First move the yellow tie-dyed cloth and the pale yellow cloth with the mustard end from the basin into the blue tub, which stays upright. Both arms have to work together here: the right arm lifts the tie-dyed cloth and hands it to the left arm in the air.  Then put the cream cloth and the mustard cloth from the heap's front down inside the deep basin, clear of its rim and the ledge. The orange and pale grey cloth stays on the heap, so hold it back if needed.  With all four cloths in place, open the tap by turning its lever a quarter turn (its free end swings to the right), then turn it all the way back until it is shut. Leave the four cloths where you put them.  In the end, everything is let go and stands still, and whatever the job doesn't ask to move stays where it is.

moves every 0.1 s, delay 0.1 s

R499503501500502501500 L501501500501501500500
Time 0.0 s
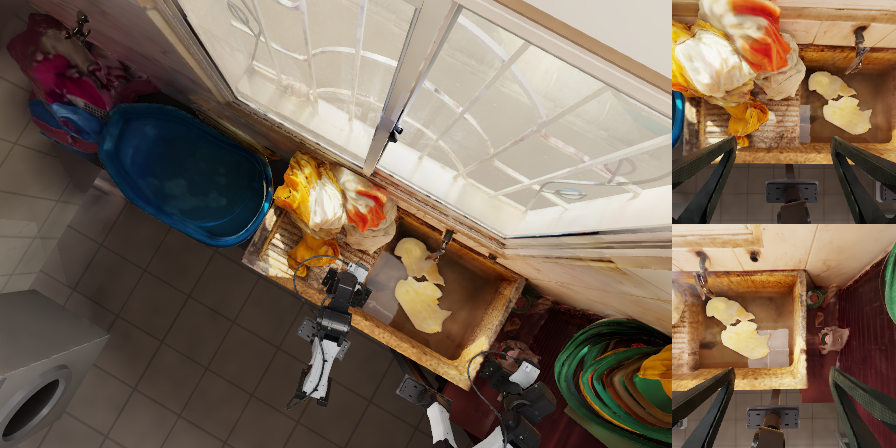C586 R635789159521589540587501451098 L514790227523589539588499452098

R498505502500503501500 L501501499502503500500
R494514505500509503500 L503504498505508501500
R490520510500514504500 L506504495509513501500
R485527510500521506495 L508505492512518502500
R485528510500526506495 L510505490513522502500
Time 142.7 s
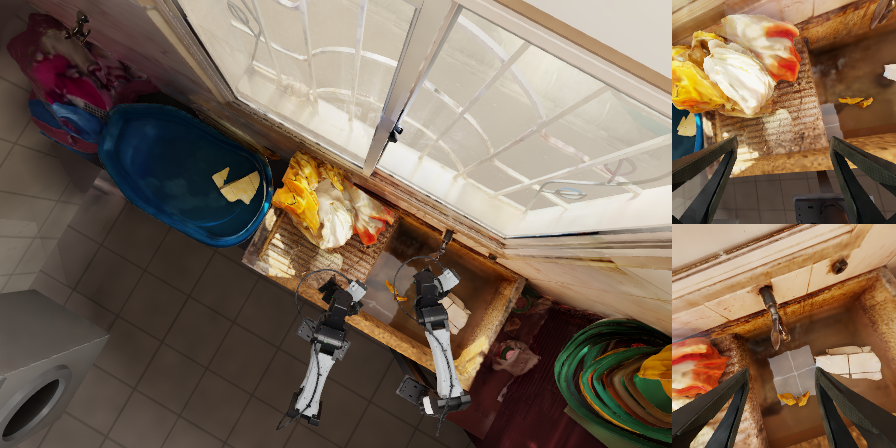C586 R591820228538580546567510427069 L509810219517584551574523437096

hold
hold
hold
hold
hold
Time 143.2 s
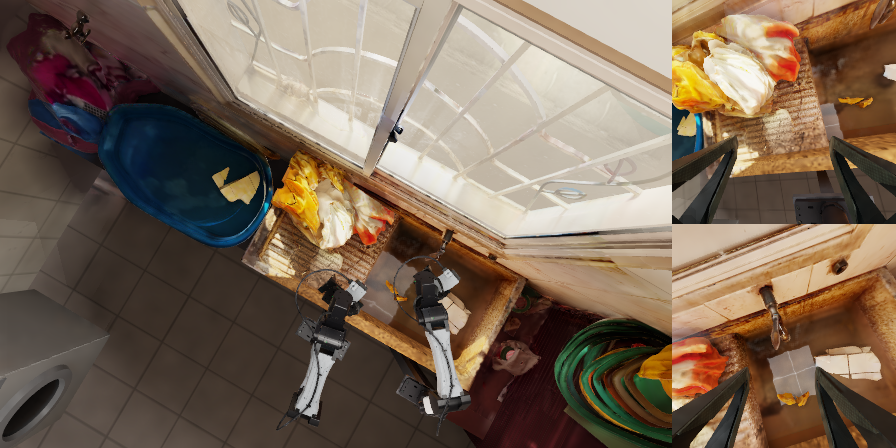C586 R591820228538580546568510427069 L509810219517584551574523437096

hold
hold
hold
hold
hold
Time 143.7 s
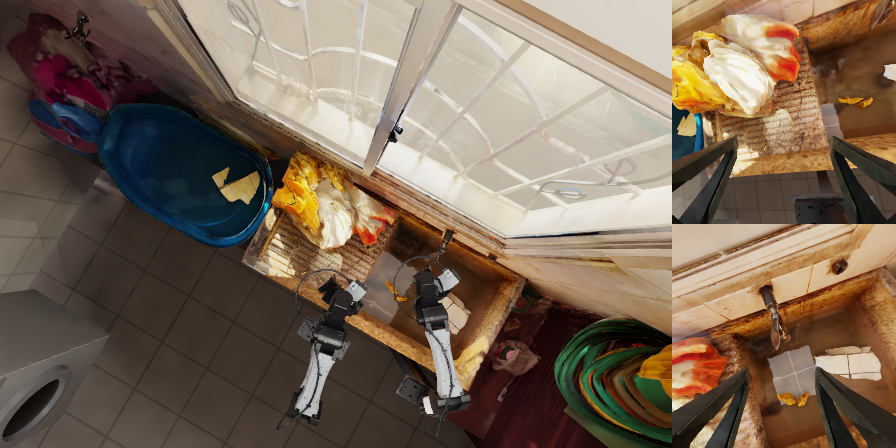C586 R591820228538580546568510427069 L509810219517584551574523437096

done
